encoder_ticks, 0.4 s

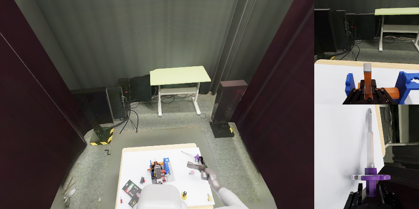R joints 11 50 -45 -74 -17 18 0, 502 -403 48, 77 -9 -63, 60 -23 77, 35. L joints -3 2 57 -83 -17 0 63, 443 15 169, 96 12 -26, 13 -99 0, 14. Camera -55 -9 1386, 71 -2 -71, -6 -100 -3
2176,2622,1537,1209,1856,2251,2053,35,2015,2074,2698,1107,1858,2054,2766,14

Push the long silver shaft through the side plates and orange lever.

2185,2614,1533,1222,1853,2248,2058,0,2015,2074,2698,1107,1858,2054,2766,0
